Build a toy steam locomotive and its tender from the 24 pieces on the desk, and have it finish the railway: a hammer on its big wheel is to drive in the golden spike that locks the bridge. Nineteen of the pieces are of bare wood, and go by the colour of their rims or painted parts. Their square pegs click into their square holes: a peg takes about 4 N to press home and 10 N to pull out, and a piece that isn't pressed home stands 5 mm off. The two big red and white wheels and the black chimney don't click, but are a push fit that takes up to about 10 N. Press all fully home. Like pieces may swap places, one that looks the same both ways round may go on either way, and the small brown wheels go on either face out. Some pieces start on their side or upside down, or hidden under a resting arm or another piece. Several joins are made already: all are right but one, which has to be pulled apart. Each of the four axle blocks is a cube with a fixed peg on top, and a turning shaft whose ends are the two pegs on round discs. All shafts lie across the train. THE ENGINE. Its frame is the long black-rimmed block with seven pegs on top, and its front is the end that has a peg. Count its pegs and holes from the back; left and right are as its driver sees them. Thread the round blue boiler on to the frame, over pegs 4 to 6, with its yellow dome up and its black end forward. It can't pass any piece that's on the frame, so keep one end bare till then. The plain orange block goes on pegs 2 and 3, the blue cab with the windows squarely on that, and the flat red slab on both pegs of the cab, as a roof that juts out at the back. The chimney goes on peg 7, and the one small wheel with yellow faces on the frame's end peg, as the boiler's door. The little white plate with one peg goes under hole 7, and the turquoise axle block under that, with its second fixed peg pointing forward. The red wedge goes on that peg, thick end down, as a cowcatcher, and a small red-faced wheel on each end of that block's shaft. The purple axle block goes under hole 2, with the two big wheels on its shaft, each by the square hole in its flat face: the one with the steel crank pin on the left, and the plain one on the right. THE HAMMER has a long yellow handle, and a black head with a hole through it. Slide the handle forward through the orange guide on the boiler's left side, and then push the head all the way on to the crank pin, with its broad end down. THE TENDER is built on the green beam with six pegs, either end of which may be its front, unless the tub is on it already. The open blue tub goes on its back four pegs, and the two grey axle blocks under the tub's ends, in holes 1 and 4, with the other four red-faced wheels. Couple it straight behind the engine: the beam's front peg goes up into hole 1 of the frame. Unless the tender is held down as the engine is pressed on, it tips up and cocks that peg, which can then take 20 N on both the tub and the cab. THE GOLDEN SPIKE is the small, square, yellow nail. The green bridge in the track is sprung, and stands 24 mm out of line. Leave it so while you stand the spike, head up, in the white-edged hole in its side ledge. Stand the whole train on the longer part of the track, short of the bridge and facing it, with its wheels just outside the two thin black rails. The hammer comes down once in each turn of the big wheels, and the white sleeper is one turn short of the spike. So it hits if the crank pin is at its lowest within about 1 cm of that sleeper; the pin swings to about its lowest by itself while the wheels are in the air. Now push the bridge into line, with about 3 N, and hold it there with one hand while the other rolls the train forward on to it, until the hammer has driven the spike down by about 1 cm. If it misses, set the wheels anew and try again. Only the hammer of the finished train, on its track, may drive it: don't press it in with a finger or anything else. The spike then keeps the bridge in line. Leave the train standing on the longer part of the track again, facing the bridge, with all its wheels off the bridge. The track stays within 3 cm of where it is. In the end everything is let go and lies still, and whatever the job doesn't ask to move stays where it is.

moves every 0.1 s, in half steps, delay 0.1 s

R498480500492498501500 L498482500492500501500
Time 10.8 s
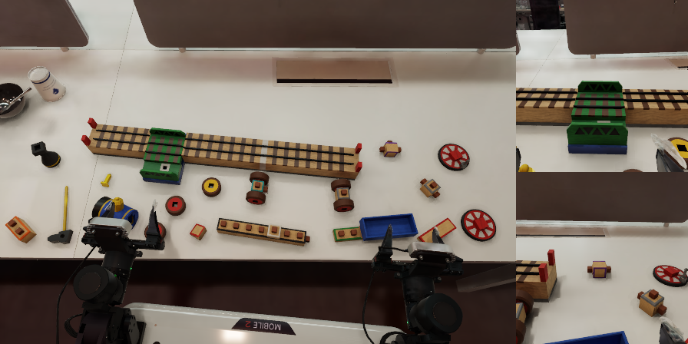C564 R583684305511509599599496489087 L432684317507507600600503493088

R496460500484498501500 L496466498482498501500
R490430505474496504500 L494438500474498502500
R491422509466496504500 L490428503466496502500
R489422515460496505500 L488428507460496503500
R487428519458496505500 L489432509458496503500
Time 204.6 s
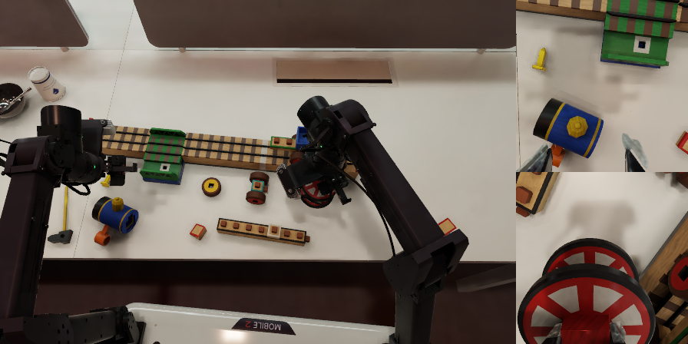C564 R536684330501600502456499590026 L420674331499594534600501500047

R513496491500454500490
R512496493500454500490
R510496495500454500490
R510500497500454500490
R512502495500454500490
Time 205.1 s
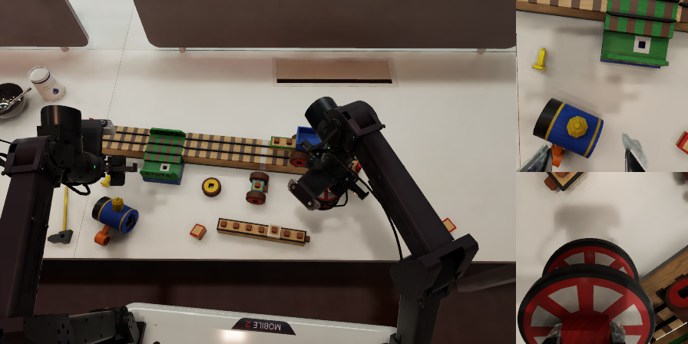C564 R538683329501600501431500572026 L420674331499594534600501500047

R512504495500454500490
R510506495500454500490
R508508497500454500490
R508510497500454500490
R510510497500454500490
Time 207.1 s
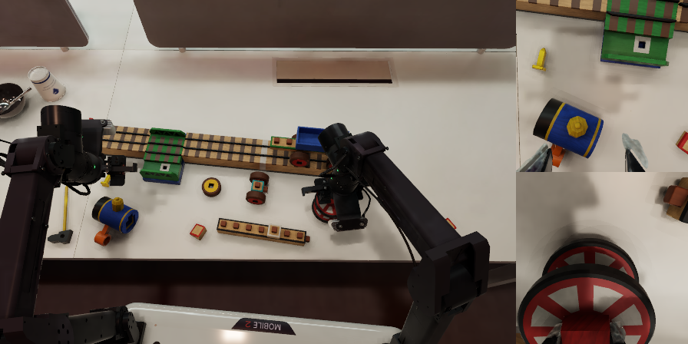C564 R545702327499600501401499488026 L420674331499594534600501500047

R500516502
R502512500
R502508500
R502506500
R500504500
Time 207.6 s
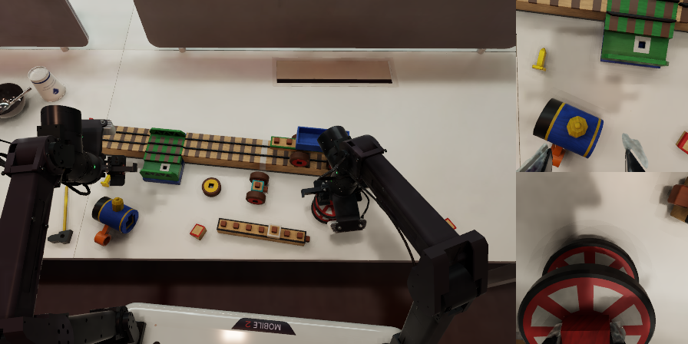C564 R545704327499600502401499488026 L420674331499594534600501500047

R500504500
R502504498
hold
R500502500498500500517
R500502500498500500517
R500500500500500500515
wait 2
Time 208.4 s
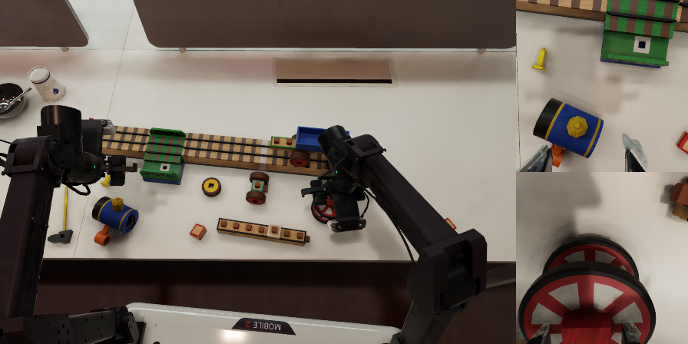C564 R545704328499600502401499488042 L420674331499594534600501500047

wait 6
R500478500500500500510
R500456500500500500510
R500438498500502500506
R500432494
R495440490498514502500
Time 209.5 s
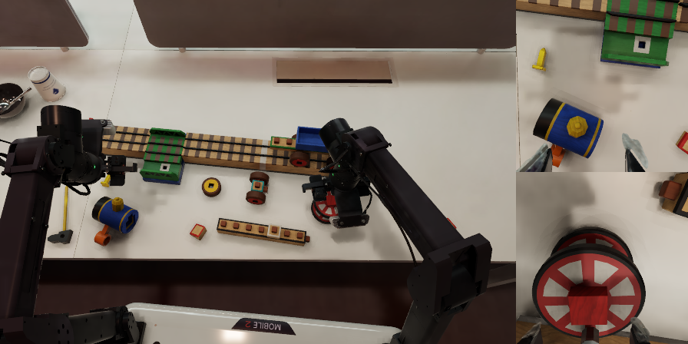C564 R545697328499600502401499488051 L420674331499594534600501500047

R489452489498524504500
R479470485498536506500
R471480486501542508500
R469488488501544508500
R469494490501546508500
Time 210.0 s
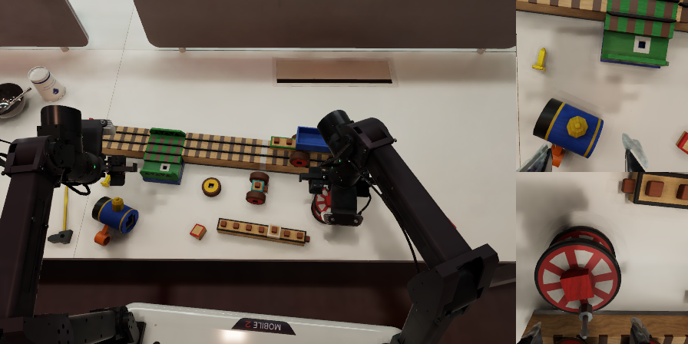C564 R542688326496600502400496509051 L420674331499594534600501500047

R469500490499548508500
R469504490499548510500
R469506490499548510500
R467508490499546510500
R467508490499546512500
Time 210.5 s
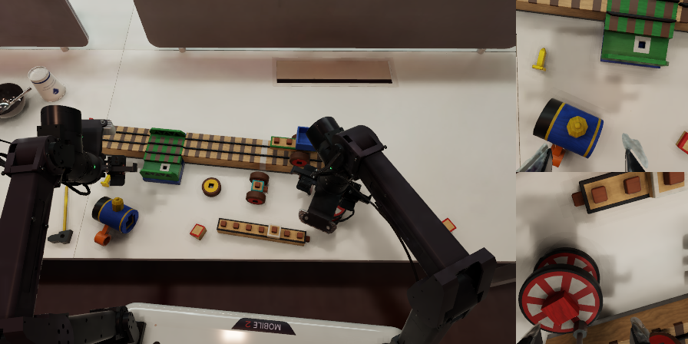C564 R535689323493600503410492543051 L420674331499594534600501500047

R467508490499546512500
R467508490497548512500
R465510490497546512500
R467512488495546512500
R467512488495546512500
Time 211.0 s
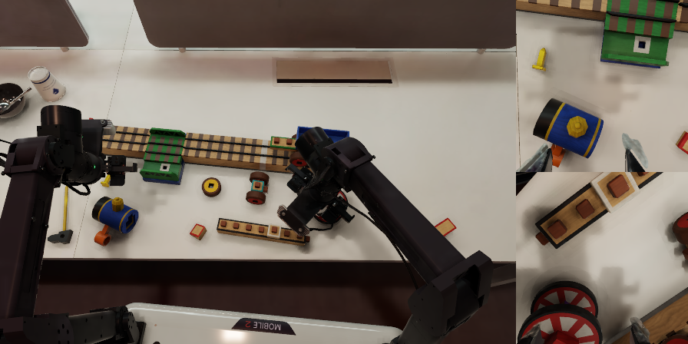C564 R529692320488599504430489571051 L420674331499594534600501500047

R467510488495546512500
R467510486495546512500
R467510486493546513500
R467510486493546513500
R469508486493546513500
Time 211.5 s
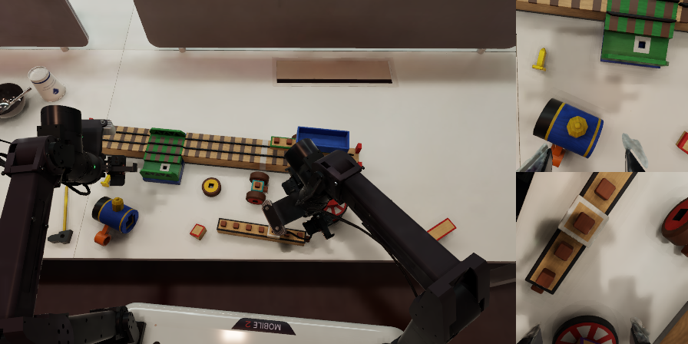C564 R523696316484599505459489590051 L420674331499594534600501500047

R469508484491546513500
R469506484491546513500
R471506484491542513500
R477502490495530510500
R479500493495526508500
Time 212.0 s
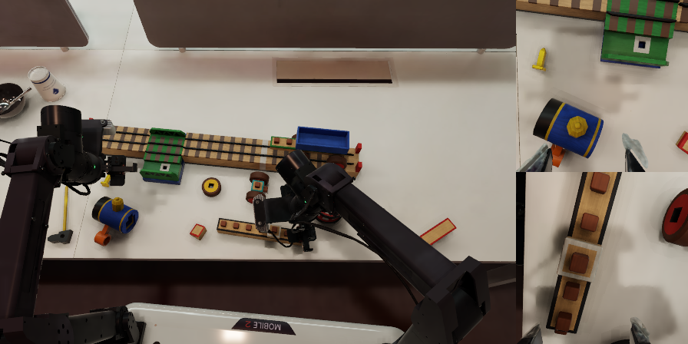C564 R517699312480598504490494599051 L420674331499594534600501500047

R479500493495524508500
R479500491495524508500
R483500491497518508500
R483496493497518508500
R481496493495520508500
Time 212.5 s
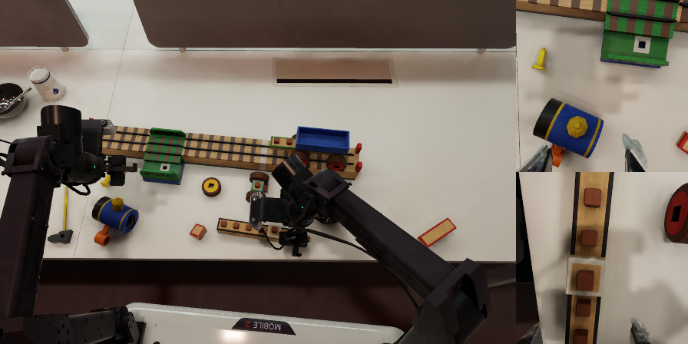C564 R515699310477597504507497600051 L420674331499594534600501500047

R484498495496516506500
R490498497498508504500
R492496501
R494494502
R494494502
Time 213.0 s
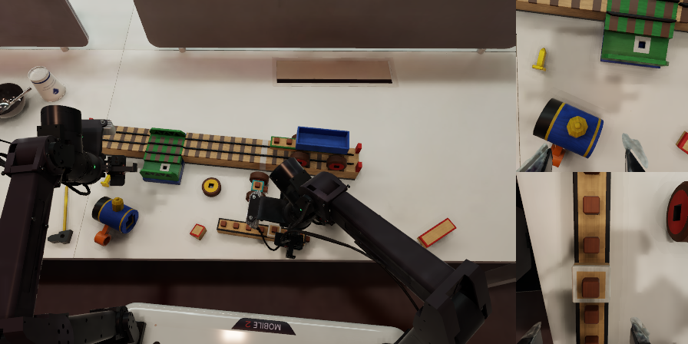C564 R513700309476597504515499599051 L420674331499594534600501500047

R494496502
R494496502
R494496502
R496496500
hold
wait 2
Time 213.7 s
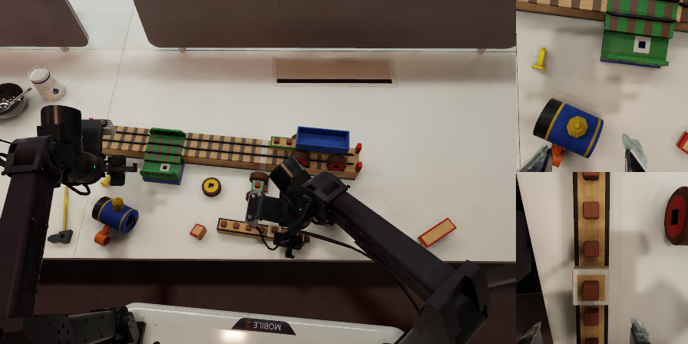C564 R513699310475597504515499599051 L420674331499594534600501500047

hold
R494522502
R488538503
R490538501
R494536500
R494532502
R494534500
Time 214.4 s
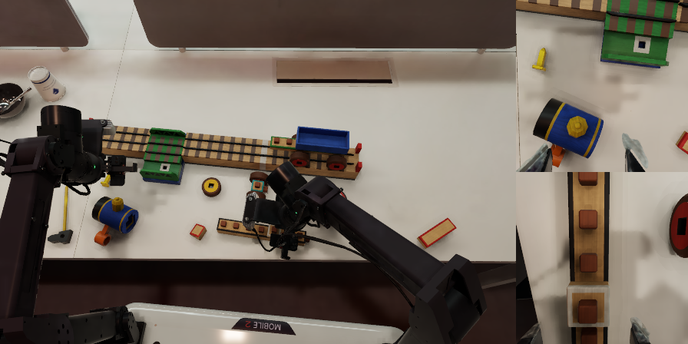C564 R511704310474596505515499599051 L420674331499594534600501500047

R498524498
R500520500
R500522500
R498526500
R498524498
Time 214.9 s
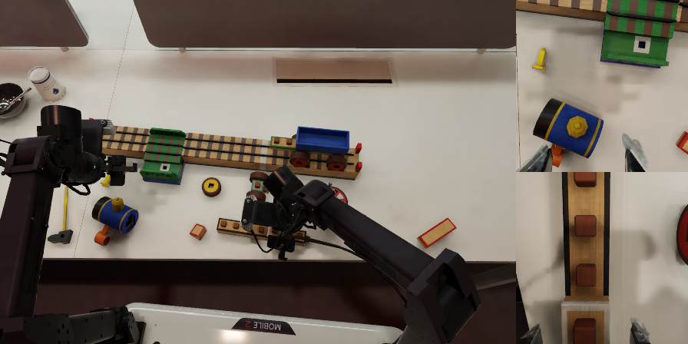C564 R509708311474596505515499599051 L420674331499594534600501500047

R498524498
R502520498
R504514500
R504510500
R504508500
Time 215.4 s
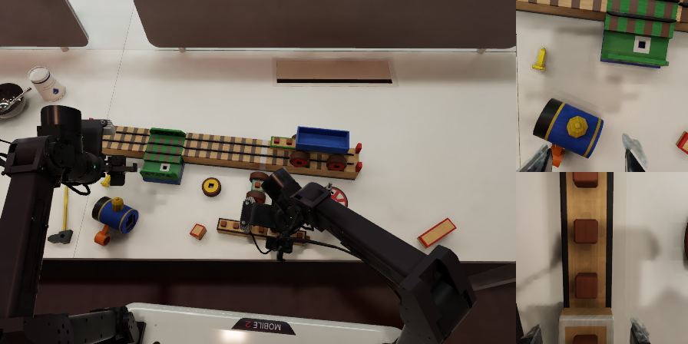C564 R509711310474596505515499599051 L420674331499594534600501500047

R504508500
R504508500
R504506500
R504504500
R504504500
hold
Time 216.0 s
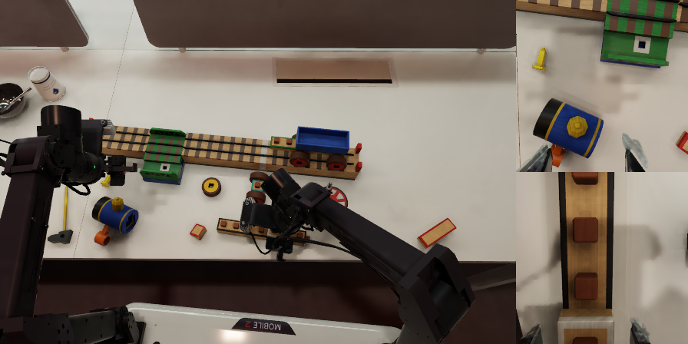C564 R509712310475597505515499599051 L420674331499594534600501500047

hold
hold
R500500500500500502460
R500500500500500502460
R498498500500500502462
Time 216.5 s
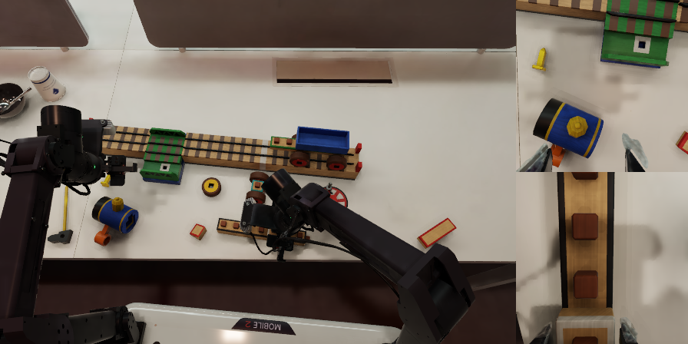C564 R509712310475597505515499599035 L420674331499594534600501500047

R498498500500500502471
R498498500500500502471
R498498500500500502471
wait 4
R498476500 L510498503506508504500
R498456498 L523496506510516505500
R498432498498502502490 L537490511519526507500
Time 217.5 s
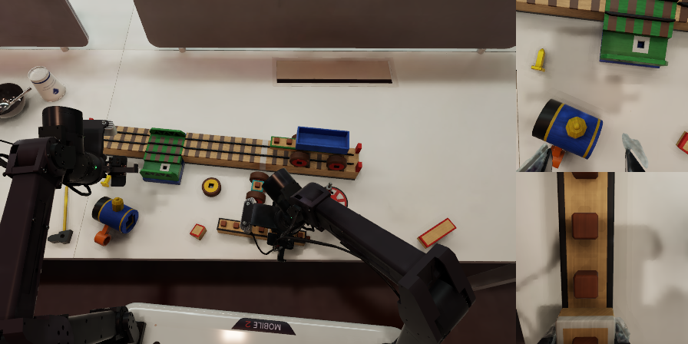C564 R509711310475597504515499599031 L421674331500594535600501498047

R498422498496506504490 L543486515525532508500
R494428494491516509490 L549486512527534510500
R491438493485524513490 L551484512529534510500
R485448493481530515490 L551482510529534510500
R483452493477532518490 L551480510529534510500
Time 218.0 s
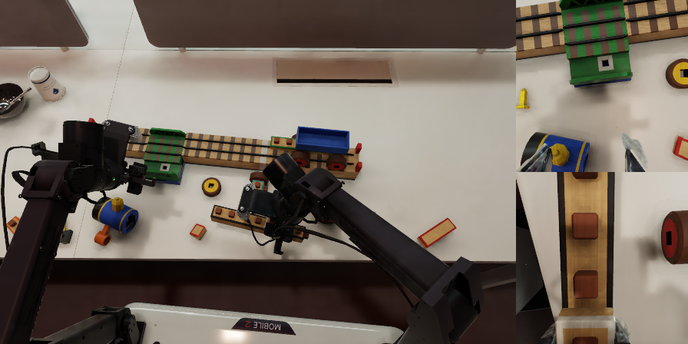C564 R507696310468595502524506597031 L432672332505586550596509474047

R482458495477534520490 L553480506531534510500
R482462495475534520490 L552480504531534510500
R480462495475532520490 L552478500533534510500
R478460498476532522490 L552476500533532510500
R480462497473532520490 L554474496533532508500
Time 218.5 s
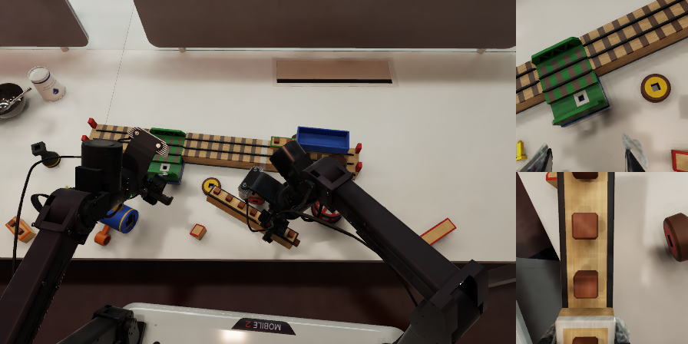C564 R503688310455589496546527584031 L445670332516574565584524452047

R480462499471530520490 L554474494535532508500
R478462500471530520490 L553474490534530506500
R478466498469528520490 L551472488534530506500
R480466499469528518490 L551470484536530503500
R478462502469526520490 L551470480536530503500
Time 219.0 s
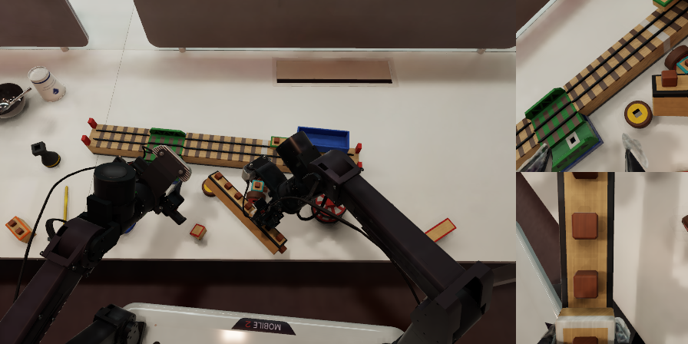C564 R499681310442581490559550563031 L457666328531558575569540440047

R480462501467526520490 L550468476536528503500
R480464501467526520490 L550468472538528501500
R480462501465524519490 L546468471538526501500
R482460503465522519490 L544468467538526499500
R484458501463520519490 L541466463540526497500
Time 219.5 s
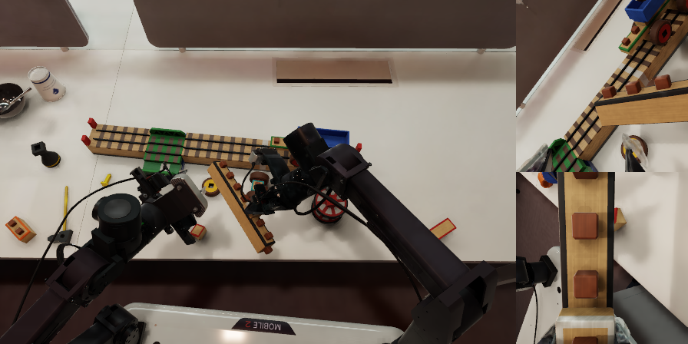C564 R496674311430570486562570535031 L468661320549539578553558438047

R484460501463520519490 L541466461540526497500
R486456501463520519490 L537464457540524495500
R486454501461518519490 L535464453540522493500
R488452499461516517490 L529466452539522491500
R490450499461514517490 L525468454537520491500
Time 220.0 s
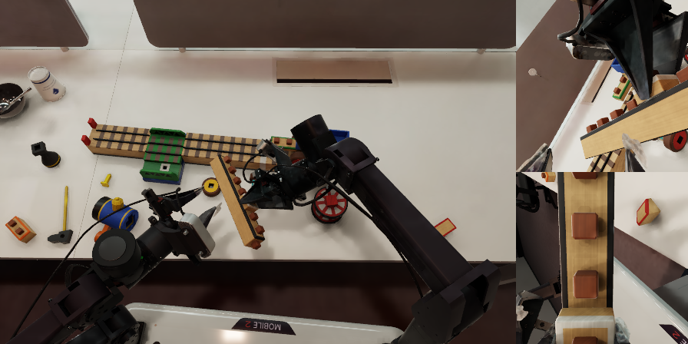C564 R494666312420556481557582503031 L477656310566515574542573447047

R494466500475508512490 L516474471526512494500
R494464498473506512490 L510478475522510494500
R494460500469508514490 L506482477520508493500
R496466496473506512490 L507484481514506493500
R496468496479504512490 L503486492508504495500
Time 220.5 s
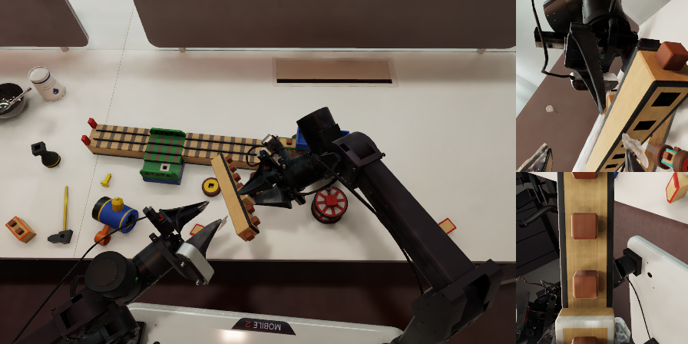C564 R493659312414545477549584478031 L481653302574500568540580456047

R498468496481502509490 L500488498
R498466496481502509490 L500492500
R498468496483502509490 L502492500
R500480496486500507490 L502492498
R500478496488500507490 L502494498
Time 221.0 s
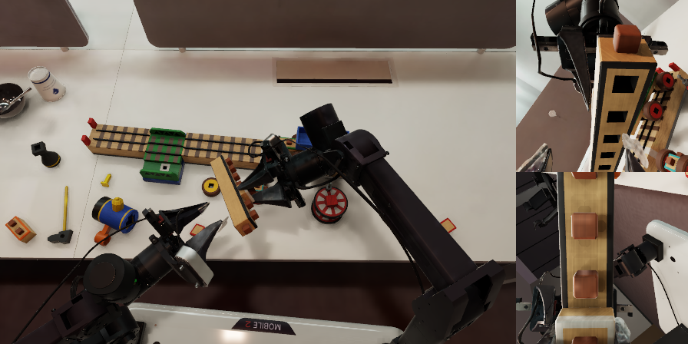C564 R493654312411538474545582465031 L481652302574498567541581458047

R500476496488500507490 L500496500
R500472496486500507490 L500498500
R500476496488498507490
R498482496492498507490
R498490496496498504490
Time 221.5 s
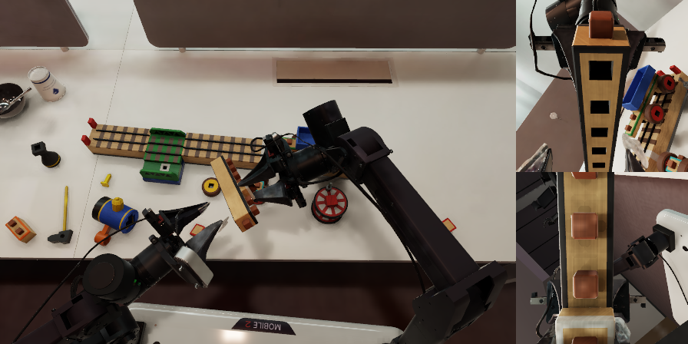C564 R493651312410534473543580458031 L481651302574497567541581458047

R498492496
R498494496
R498494498
R500494498
R500496498
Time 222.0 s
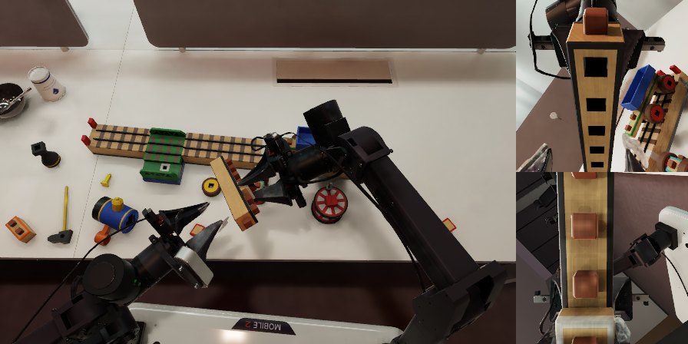C564 R493651312410533473542580457031 L481652302574497567541581458047

hold
hold
hold
L517500515
L530502526
L526500522
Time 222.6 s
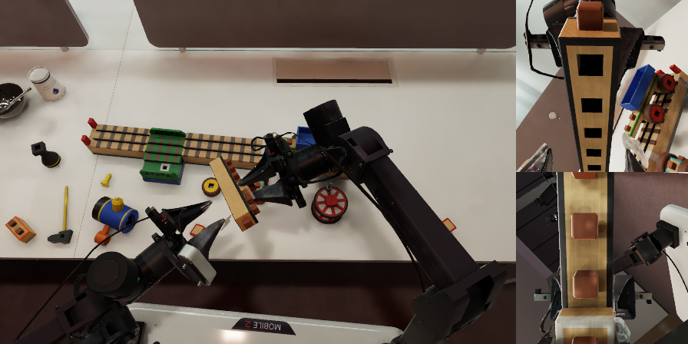C564 R493650312409532472541580457031 L483653303574498567540581457047

L519488519
L519486519
L521486518
L515490511
L511488507
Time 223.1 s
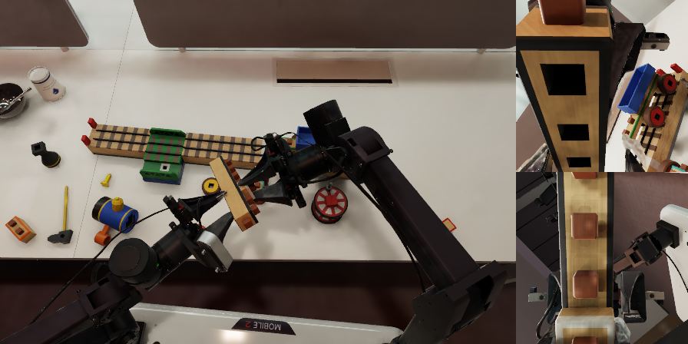C564 R493650312409532472541580457031 L488654308574499568540581457047

L511488507
L513490509
L513490509
L513488509
L508488505
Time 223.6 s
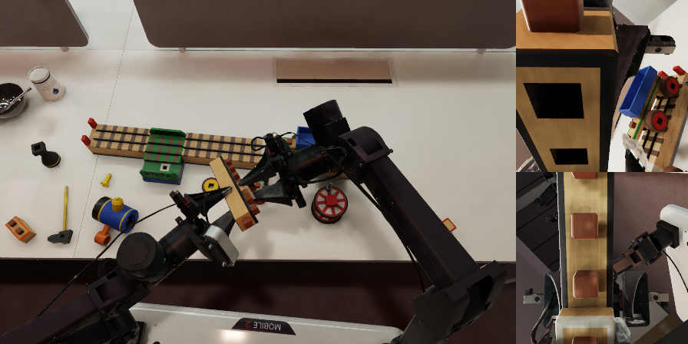C564 R493650312409532472541580457031 L491654311574499568540581457047

L504490502
L502490500
L502492500
L502492500
L502492500
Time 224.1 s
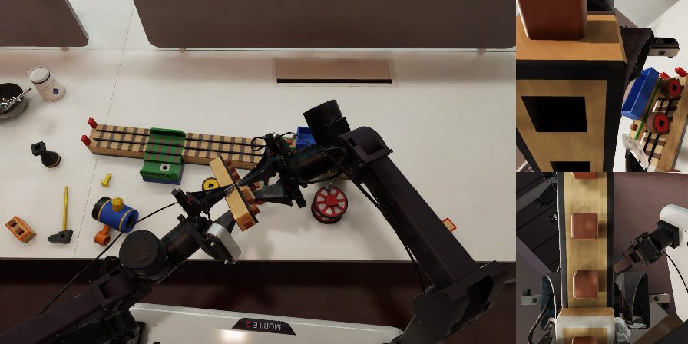C564 R493650312409532472541580457031 L491653311574498567540581457047

L502494500
hold
L500498500500500498460
L500500500500500498460
L500500500500500498466
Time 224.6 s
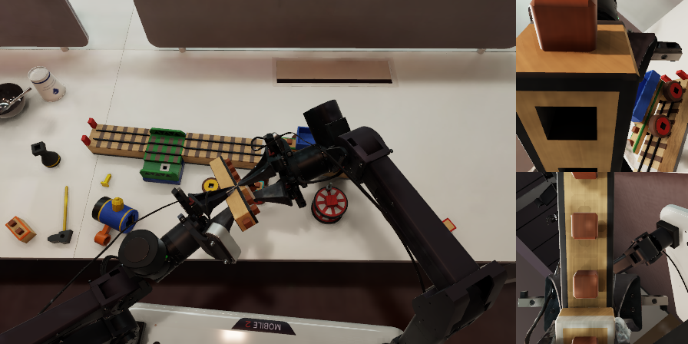C564 R493650312409532472541580457031 L492652311574497567541581458032

L500502498498500500470
L500502498498500500469
L500502500498500500469
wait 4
R502500506502502500490 L498504500
R507502514502504498490 L496508502498498502490
R509502515504506498490 L494510502498496502490
R511502519506506498490 L492512505498494502490
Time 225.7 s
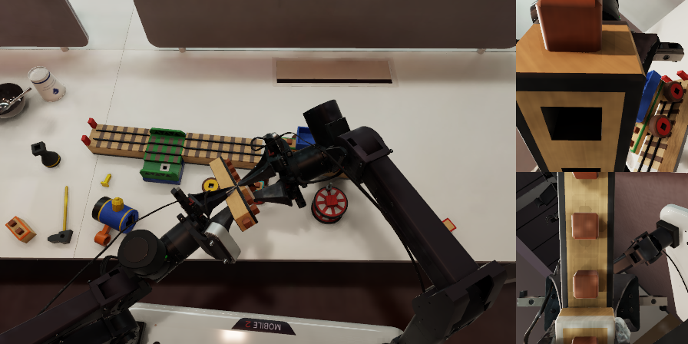C564 R493650312409532472542580457031 L491652311574497567541580457031

R514502521506508498490 L492512505498494504490
R516504525506508496490 L490514505498494504490
R518504531508510495490 L488516507496494504490
R520504529508510495490 L486518507496492504490
R520506529508512495490 L486522507496492506490
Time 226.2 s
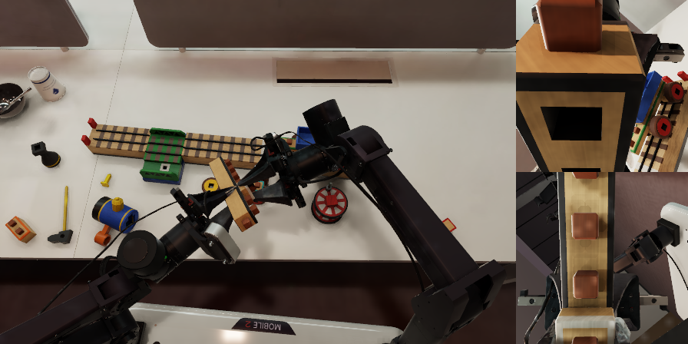C564 R493650311409531471541580457031 L491652311574497567542580458031

R518508531508512495490 L487522509496492506490
R518508533510512493490 L487522509496492506490
R520506531510512493490 L489520509496492506490
R520506531510512493490 L489520509496492506490
R520506531510512493490 L489520509496492506490
R520506531510512493490 L489520509496492506490
R520506531510512493490 L489520509496492506490
R520506531510512493490 L489520509496492506490
R520506531510512493490 L489520509496492506490
R520506531510512493490 L489520509496492506490
R520506531510512493490 L489520509496492506490
R520506531510512493490 L489520509496492506490
R520506531510512493490 L489520509496492506490
R514506523508510495490 L494514506496494504490
R507506516506506496490 L498510504498498502490
R507504516506506496490 L498510506
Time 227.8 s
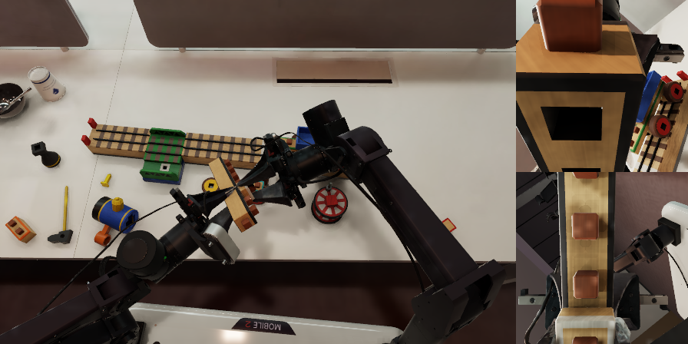C564 R493650311409531471541580457031 L491652311574497567542580457031

R514504521506508496490 L496510506498496504490
R516504525508510495490 L492512507498494504490
R518504529508512495490 L488516507496492504490
R518504529508510495490 L490516507498494504490
R518504529508510493490 L487518509496492504490
